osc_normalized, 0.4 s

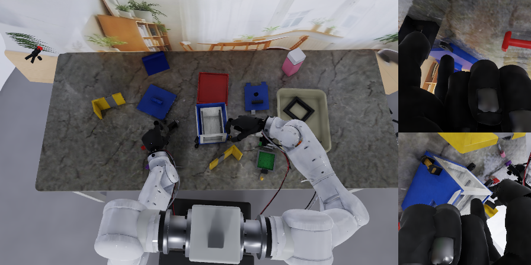R 383 -74 147, -52 74 -42, -85 -41 33, 27, tips -12 -125 212, -2 -154 200, -25 -123 111, 3 -113 108, 6 -116 93. L 428 209 44, 67 -54 -50, 66 75 7, 24, tips 16 138 197, 27 168 188, -4 137 98, 19 125 96, 23 129 78. Camera -14 32 1277, 34 2 -94, 4 -100 0

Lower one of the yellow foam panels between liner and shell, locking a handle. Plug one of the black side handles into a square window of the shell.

[-0.072, 0.030, -0.030, -0.293, -0.307, 0.138, 0.46, 0.000, 0.000, 0.000, 0.000, 0.000, 0.000, 0.000, 0.000, 0.000, 0.000, 0.000, 0.000, 0.000, 0.000, 0.000, -0.001, -0.004, -0.001, 0.000, 0.000, -0.001, 0.43, 0.000, 0.000, 0.000, 0.000, 0.000, 0.000, 0.000, 0.000, 0.000, 0.000, 0.000, 0.000, 0.000, 0.000, 0.000]
